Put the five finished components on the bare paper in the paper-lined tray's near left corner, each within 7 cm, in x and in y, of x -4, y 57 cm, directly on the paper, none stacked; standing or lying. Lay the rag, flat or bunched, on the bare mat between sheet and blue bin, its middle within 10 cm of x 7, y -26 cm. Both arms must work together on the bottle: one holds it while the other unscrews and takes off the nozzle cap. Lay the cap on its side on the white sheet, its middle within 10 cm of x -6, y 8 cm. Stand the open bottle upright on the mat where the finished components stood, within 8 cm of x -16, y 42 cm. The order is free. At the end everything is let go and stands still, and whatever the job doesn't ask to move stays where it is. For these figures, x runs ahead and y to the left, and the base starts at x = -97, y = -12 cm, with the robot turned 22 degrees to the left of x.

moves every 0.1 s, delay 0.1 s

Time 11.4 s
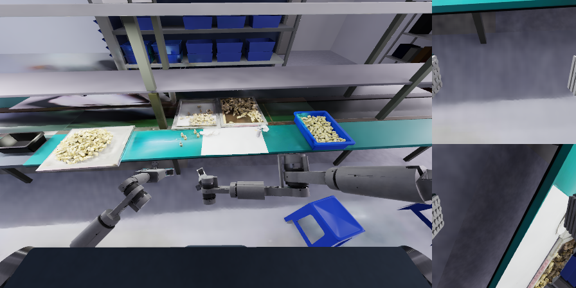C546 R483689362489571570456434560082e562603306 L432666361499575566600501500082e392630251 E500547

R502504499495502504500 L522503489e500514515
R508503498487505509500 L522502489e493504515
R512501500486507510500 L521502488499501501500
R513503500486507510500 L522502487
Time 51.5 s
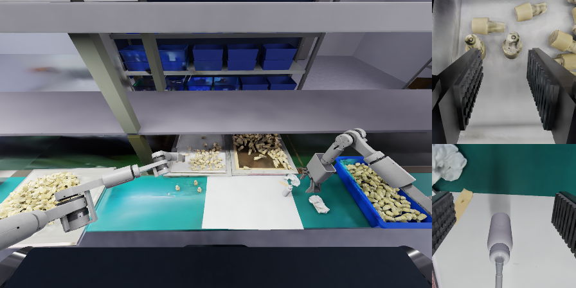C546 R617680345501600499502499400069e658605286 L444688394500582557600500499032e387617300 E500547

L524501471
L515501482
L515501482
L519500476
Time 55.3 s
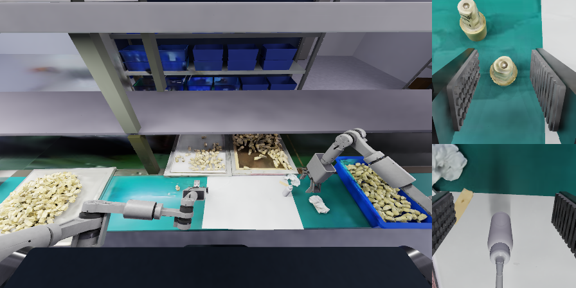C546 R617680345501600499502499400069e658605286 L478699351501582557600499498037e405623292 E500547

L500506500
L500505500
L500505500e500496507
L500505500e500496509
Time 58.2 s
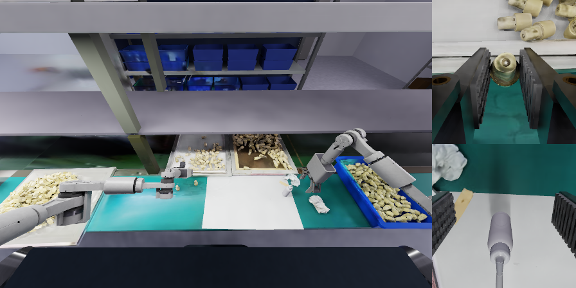C546 R617680345501600499502499400069e658605286 L457689373501582557600499498021e387613305 E500547

L484500516
L479501522
L477500526e487495501
L483499517e493499499
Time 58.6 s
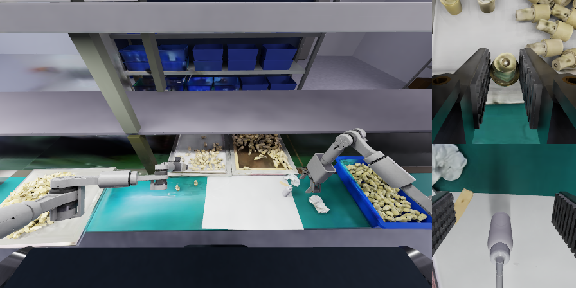C546 R617680345501600499502499400069e658605286 L449689382501582557600500498021e382610307 E500547

L485500516
L479501522
L476499525
L481503521
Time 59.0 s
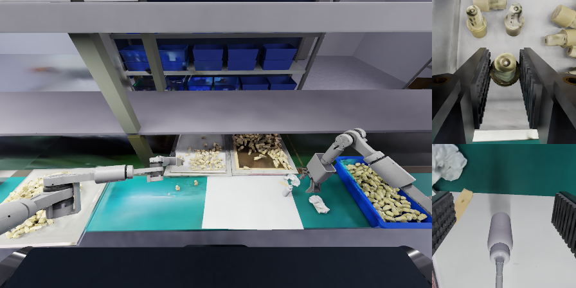C546 R617680345501600499502499400069e658605286 L441690390501583556600500498021e378608308 E500547

L485508516
L491515509
L496517503
L499515500
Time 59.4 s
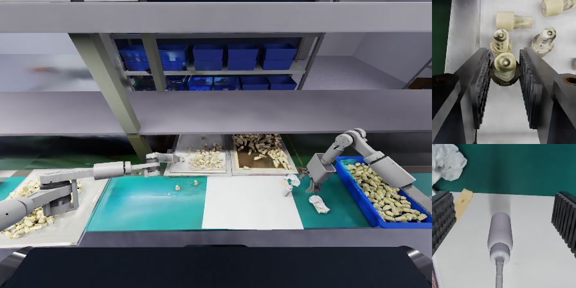C546 R617680345501600499502499400069e658605286 L435693397500582557600500499021e377607308 E500547

L500513500
L500511500e505508494
L500509499e504507494
L501508499
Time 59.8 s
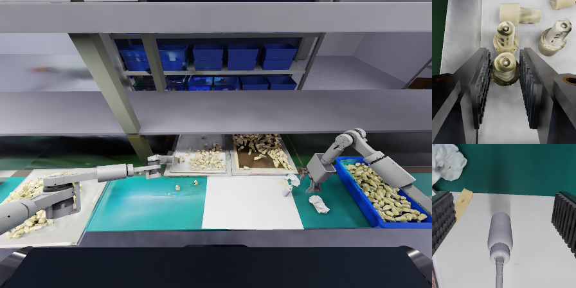C546 R617680345501600499502499400069e658605286 L435697397501582557600500499021e378609307 E500547

L500506500
L500506500
L500506499
L500506499
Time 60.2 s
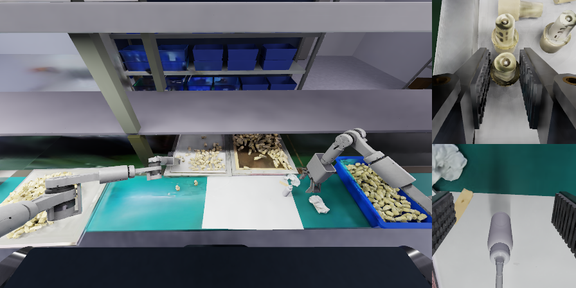C546 R617680345501600499502499400069e658605286 L435700397501582557600500499021e379610307 E500547

L500504500
hold
hold
hold
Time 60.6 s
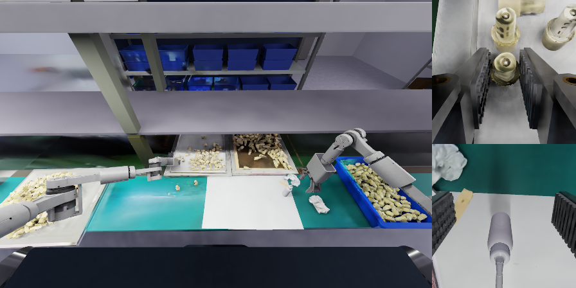C546 R617680345501600499502499400069e658605286 L435701397501582557600500499021e380610306 E500547

hold
L500501500500500500514
L500501500500500500514
L500500500500500500511
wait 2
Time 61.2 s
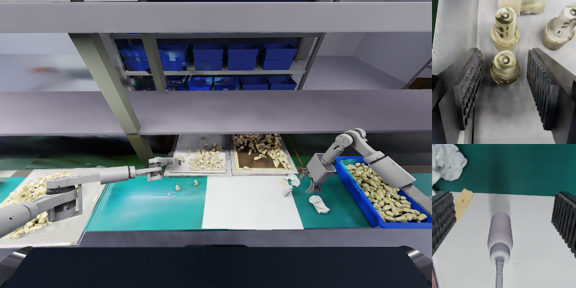C546 R617680345501600499502499400069e658605286 L435701397501582557600500499032e379610306 E500547

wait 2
L500482499
L500463499
L504468493
L503478489
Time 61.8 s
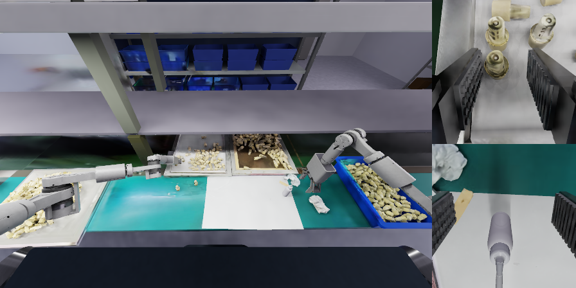C546 R617680345501600499502499400069e658605286 L436693396501582557600500498032e377609307 E500547

L506490477
L507497468
L505501472e497513483
L506501473e499513482
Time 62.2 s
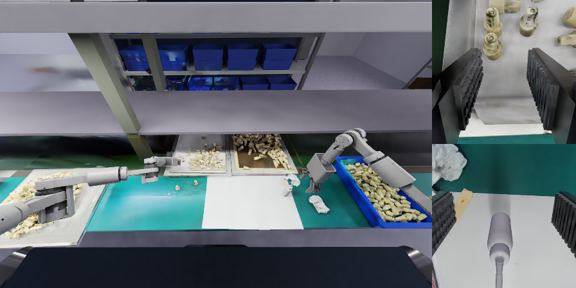C546 R617680345501600499502499400069e658605286 L438688385501582558600500499032e374610303 E500547

L508501468
L509501464
L505501478
L505501478
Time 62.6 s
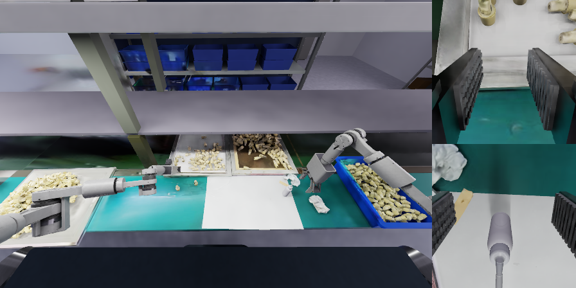C546 R617680345501600499502499400069e658605286 L440688374501582557600500498032e373614297 E500547

L507500470
L509501468
L505502477
L504502483e502508486
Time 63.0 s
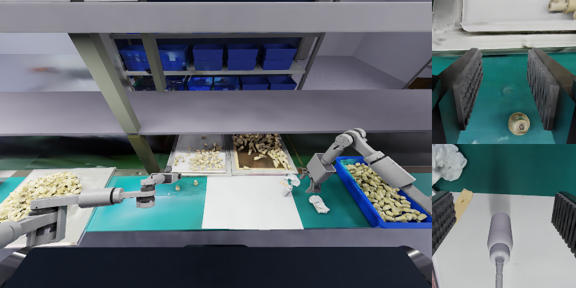C546 R617680345501600499502499400069e658605286 L443688363501582557600500498032e373617292 E500547

L504502483e503509486
L504503483
L503502487
L502501492
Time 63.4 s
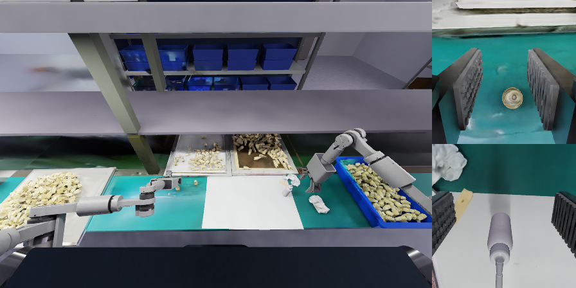C546 R617680345501600499502499400069e658605286 L444688357501582557600500499032e374620288 E500547

L501503496
L501506498
L501506498
L501505498
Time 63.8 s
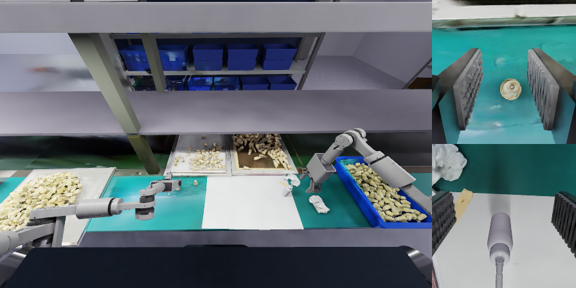C546 R617680345501600499502499400069e658605286 L445689356501582557600500499032e374620286 E500547

L500505498
L500506498
L500505498
L500502499
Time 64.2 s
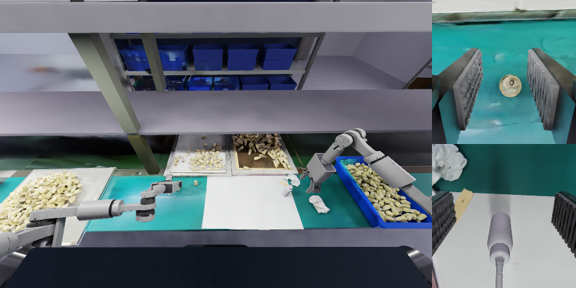C546 R617680345501600499502499400069e658605286 L445691355501582557600500499032e375621285 E500547

hold
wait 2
L502507498500500500506
L504513497500500500506
L503514497500500500506
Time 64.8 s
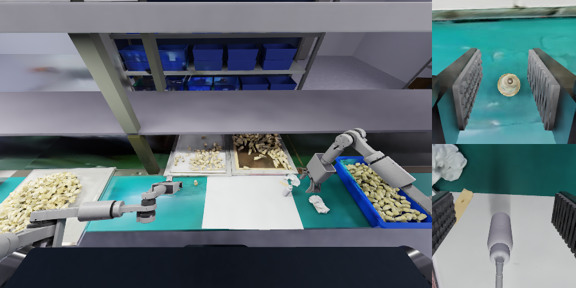C546 R617680345501600499502499400069e658605286 L445693354501582558600500499034e375621285 E500547

L502513498
L501508499
L500506499
L500507500
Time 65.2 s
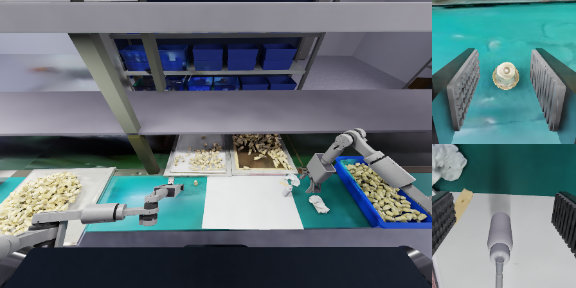C546 R617680345501600499502499400069e658605286 L446698354501582557600500499037e376622284 E500547

L500507500
L500506500
L500506500
L499506500
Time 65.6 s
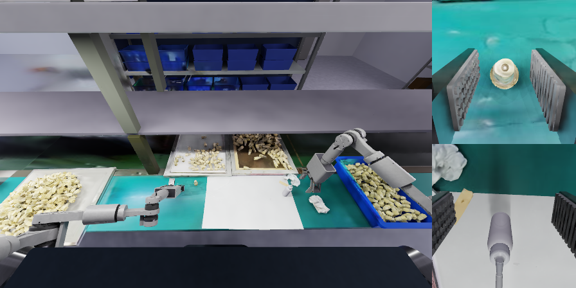C546 R617680345501600499502499400069e658605286 L446700354501582557600500499037e377622283 E500547

L500505500
L500503499
hold
hold
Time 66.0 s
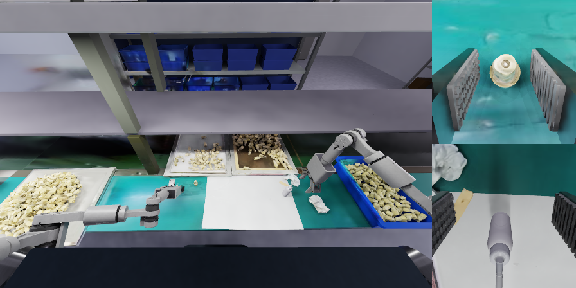C546 R617680345501600499502499400069e658605286 L446702354501582557600500499037e377623283 E500547

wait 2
L500500500500500500479
L500500500500500500479
L500501500500500500485
hold
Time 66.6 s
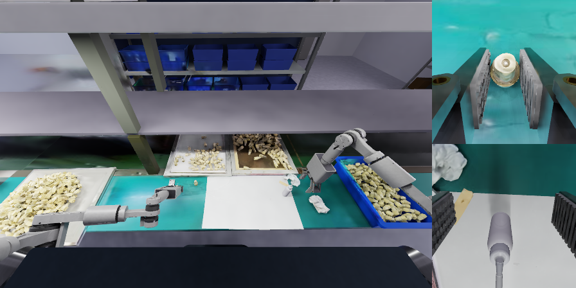C546 R617680345501600499502499400069e658605286 L446702354501582557600500499021e377623283 E500547

L500500500500500500495
L500500500500500500495
L500481501500500500505
L500461501
L502467507
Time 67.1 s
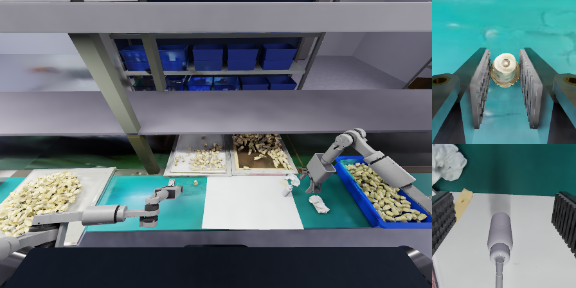C546 R617680345501600499502499400069e658605286 L447697352501582557600500499021e377622284 E500547

L501479515
L500490524
L501496533e506496513
L500498530e507498510
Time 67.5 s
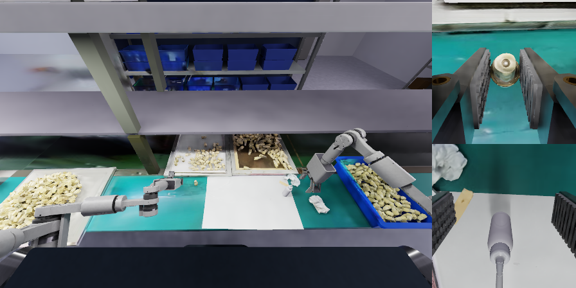C546 R617680345501600499502499400069e658605286 L447689360501582557600500498021e377620289 E500547

L500499529
L501500533
L500499537
L500498524
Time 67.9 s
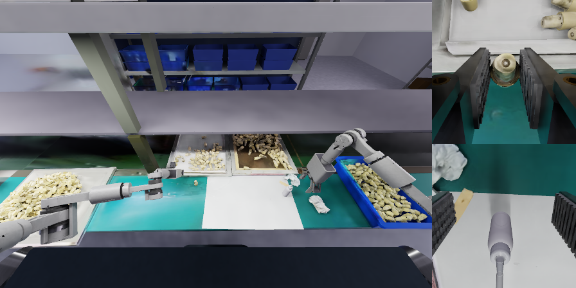C546 R617680345501600499502499400069e658605286 L446689375501582557600500499021e379617296 E500547

L500498524
L501500531
L500500536
L500498525
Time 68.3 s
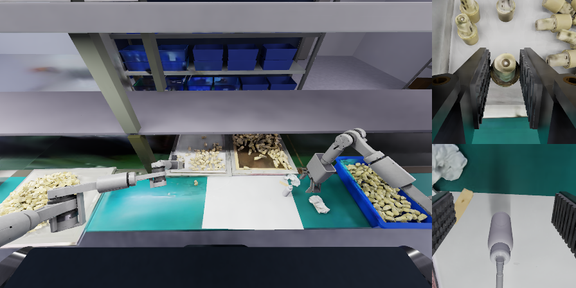C546 R617680345501600499502499400069e658605286 L446689385500582557600500499021e382615301 E500547

L500502518
L501507520e511500504
L500514514e511504500
L501517505
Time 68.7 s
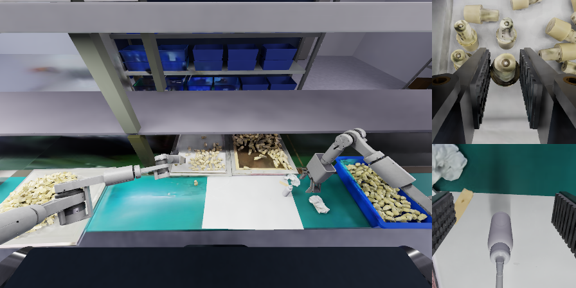C546 R617680345501600499502499400069e658605286 L445691394500582557600500499021e386613305 E500547

L500515502
L500512501
L500511500
L500509499
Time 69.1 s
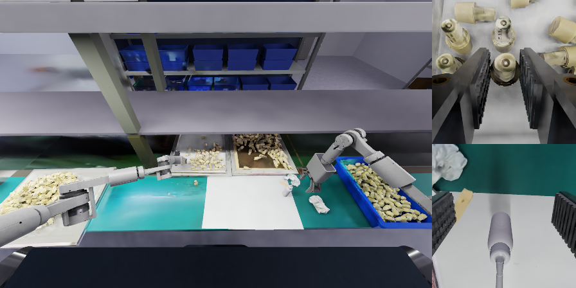C546 R617680345501600499502499400069e658605286 L446696396501582557600500499021e388614304 E500547

L500507499
L500506500
L500506500
L500506500
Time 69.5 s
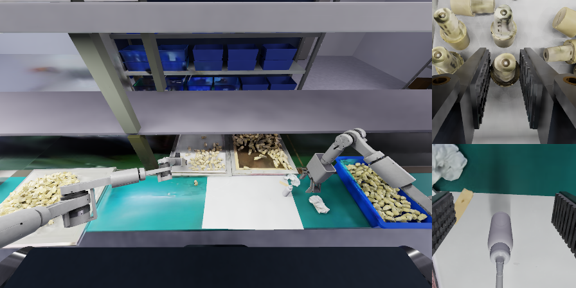C546 R617680345501600499502499400069e658605286 L446699396501582557600500499021e389615304 E500547

L500506499
L501505499
L501502500
hold
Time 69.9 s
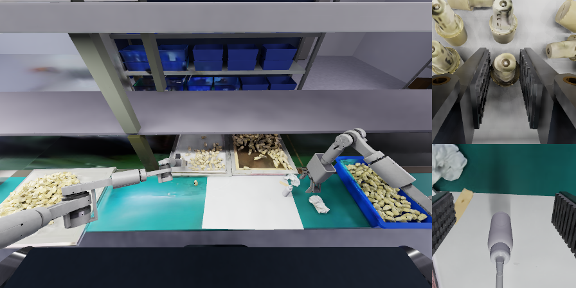C546 R617680345501600499502499400069e658605286 L446701396501582557600500499021e390615303 E500547

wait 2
L500501500500500500514
L500501500500500500514
L500501500500500500511
L500500500
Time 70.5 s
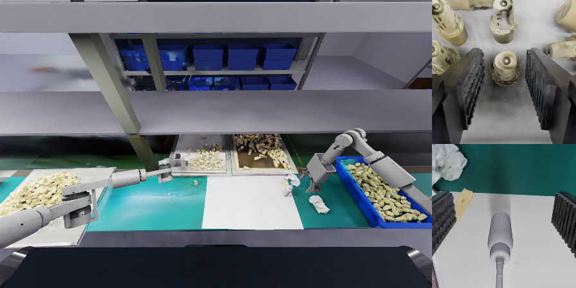C546 R617680345501600499502499400069e658605286 L446701396501582557600500499031e390615303 E500547

hold
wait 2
L500482499
L500463499
L505468495
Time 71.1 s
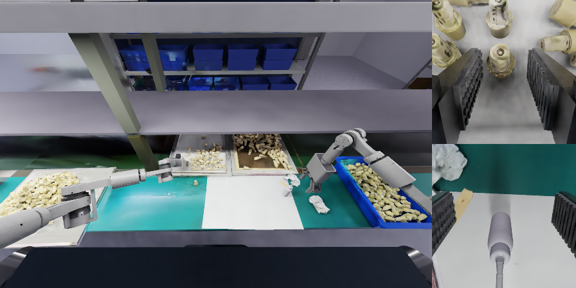C546 R617680345501600499502499400069e658605286 L448695393501582557600499498032e389615303 E500547

L508479492
L516489482
L520497474
L517500478
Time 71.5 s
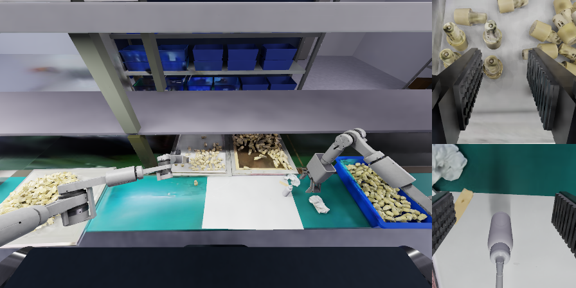C546 R617680345501600499502499400069e658605286 L451688390500582558600500499032e388615304 E500547

L517500478e510511487
L519500474e513512485
L523501470
L513501483
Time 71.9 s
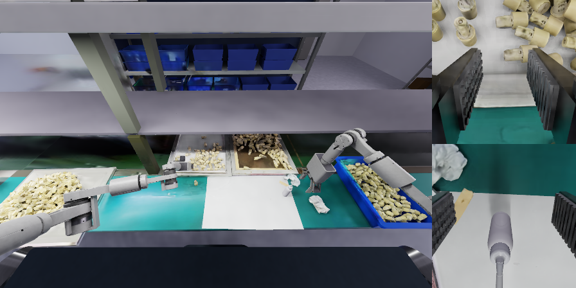C546 R617680345501600499502499400069e658605286 L458688379501582558600500499033e392619299 E500547

L514501483
L518500476
L518501475
L515501482
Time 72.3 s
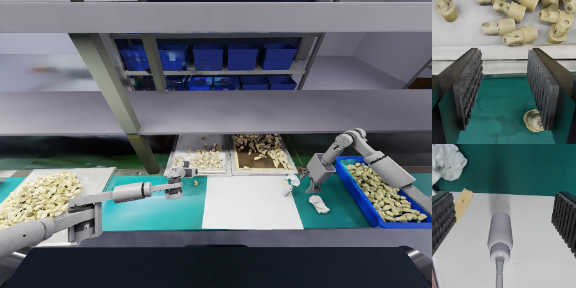C546 R617680345501600499502499400069e658605286 L465688371501582558600500499033e397621296 E500547

L511501486
L509501486e504500502
L509502487e503498504
L507502490
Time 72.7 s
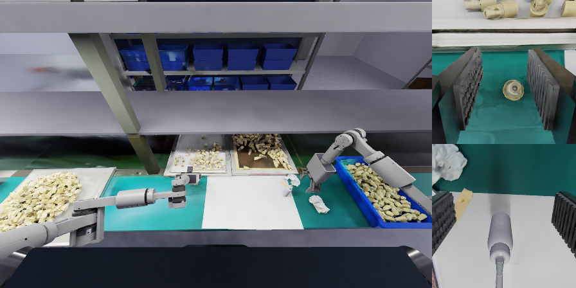C546 R617680345501600499502499400069e658605286 L471689363501582557600500498033e400622294 E500547

L504500495
L501504498
L501506499
L501506498e499497506
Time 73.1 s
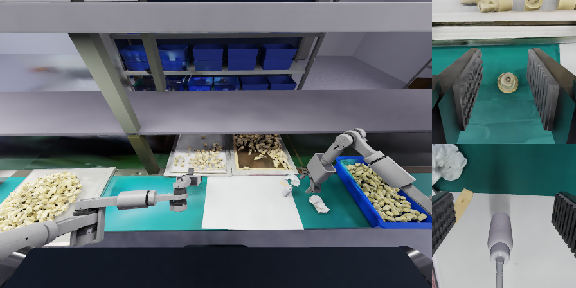C546 R617680345501600499502499400069e658605286 L471689362501582557600500499033e401622294 E500547

L501506498e499496508
L501505499
L501504499
L501504499
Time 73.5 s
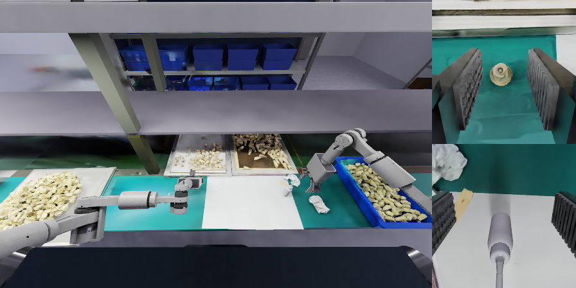C546 R617680345501600499502499400069e658605286 L473691361501582557600500498033e401622295 E500547

L500503500
L500501500e499498504
Le499498504
hold
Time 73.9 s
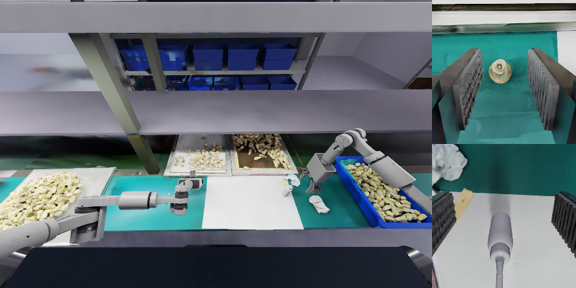C546 R617680345501600499502499400069e658605286 L473692360501582557600500498033e401621296 E500547

hold
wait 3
L498506503500500500506
L496512506500500500506
L497509504500500500506
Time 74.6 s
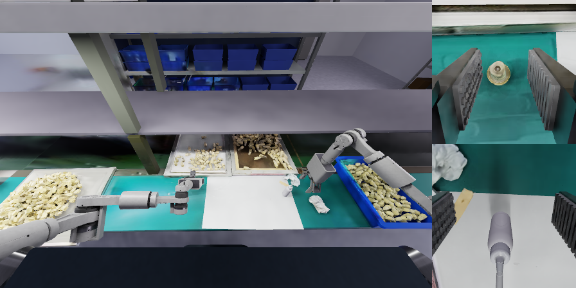C546 R617680345501600499502499400069e658605286 L473694361502582557600499498034e401621296 E500547

L498508502
L499510502
L499508501
L500507500e501497506
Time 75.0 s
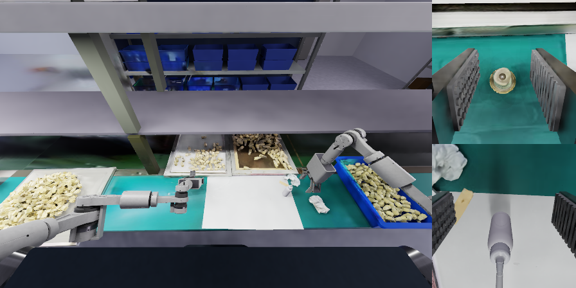C546 R617680345501600499502499400069e658605286 L472697363502582557600499498037e401621296 E500547

L500507500e500496507
L499507500
L500505500
L499505500
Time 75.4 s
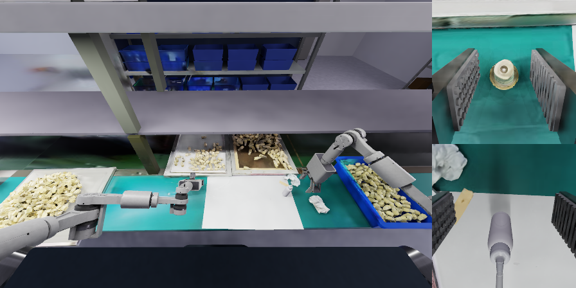C546 R617680345501600499502499400069e658605286 L472700363501582557600499498037e401620297 E500547

L500506500
L500506500
L500503500
Le501497505
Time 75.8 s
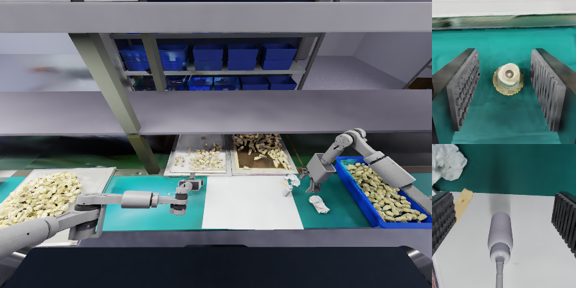C546 R617680345501600499502499400069e658605286 L471701364501582557600500498037e401620297 E500547

Le500497505
hold
hold
hold
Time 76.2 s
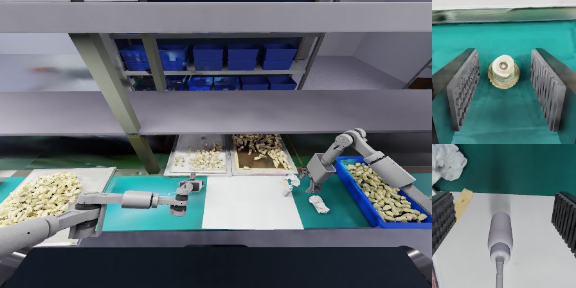C546 R617680345501600499502499400069e658605286 L472702362502582557600499498037e401620298 E500547

hold
R500501500500500500478 L500501500500500500479
R500501500500500500478 L500501500500499500479
R500500500500500500484 L499500500500500500485
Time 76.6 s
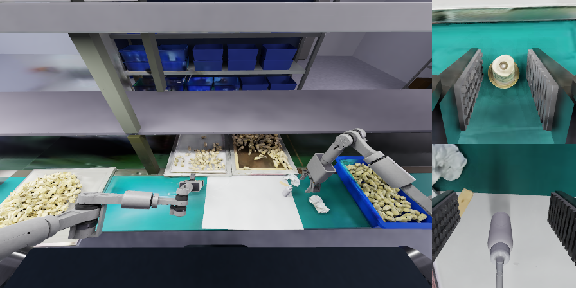C546 R617680345501600499502499400045e658605286 L472702363501582557600499499021e401620298 E500547

L500500500500500500495
R500501500500500500506 L500501500500500500495
L500501500500500500495
L500500500500500500505
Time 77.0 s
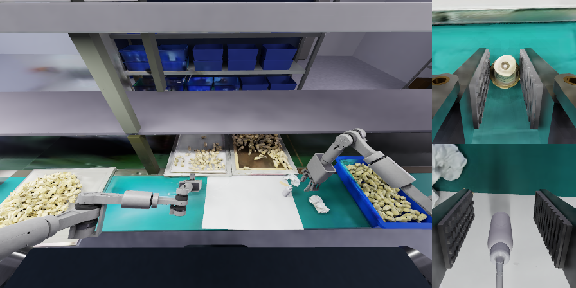C546 R617680345501600499502499400045e658605286 L472702363501582557600499499021e401620298 E500547

hold
L500486500
L499471500
L501471501
L497479504
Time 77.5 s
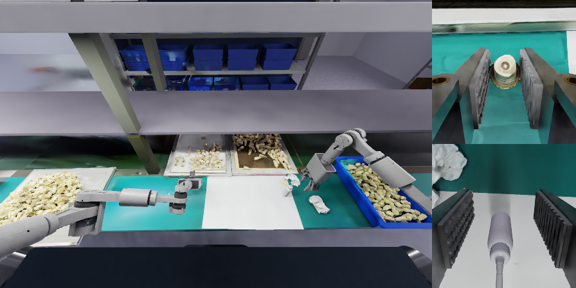C546 R617680345501600499502499400045e658605286 L472695362502582557600499498021e399619300 E500547

L493483506
L483490513
L476496519
R496500501 L471499522
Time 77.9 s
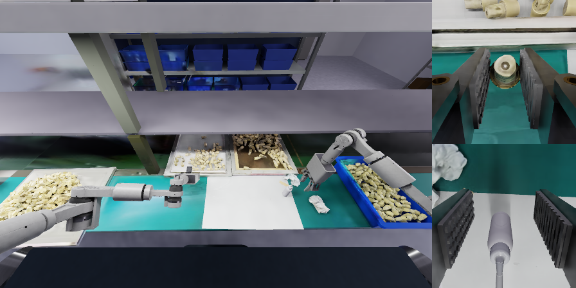C546 R617680345501600499502499400045e658606286 L467689366502582557600499498021e395617302 E500547

R491501501 L471500522
R490502501 L471500521
R490502501 L471500521
R491502502 L471500522e481496499
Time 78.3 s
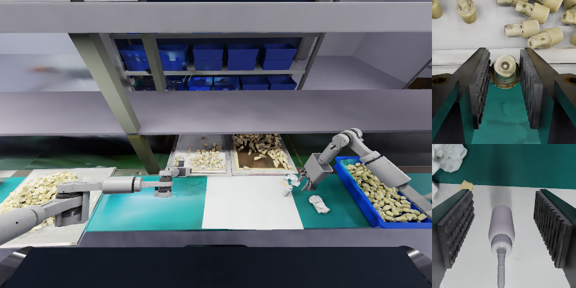C546 R613680345500600499502499400045e655607288 L454689376502582557600499498021e384613304 E500547

R491502502 L472500521e483497498
R491502501 L472500520
R490503501 L471500521
R492503500 L476500517
